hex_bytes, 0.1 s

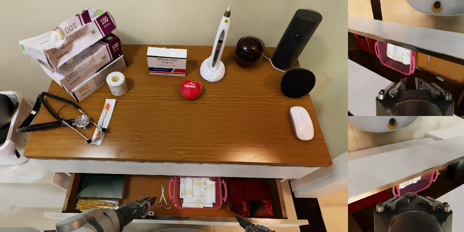R 209 785 71, -41 73 54, -87 -50 2, 0. L -66 778 126, 48 76 44, -85 53 3, 20. Camera 627, 1 87 49, 100 -1 0

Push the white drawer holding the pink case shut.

8867D87E78007DB7FAFFF800800800800800800CC5
